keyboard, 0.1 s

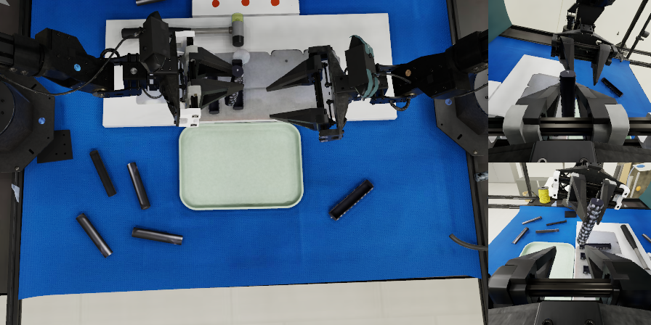R 55 768 249, -98 15 -10, -10 0 100, 42. L -18 745 279, 98 19 7, 10 -18 -98, 18. Camera 925, 0 98 19, 100 0 0

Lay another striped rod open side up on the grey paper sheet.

R> a2 f10 s8 i1 q1 l3 L> d5 f6 w2 k3 q1 j2 x14
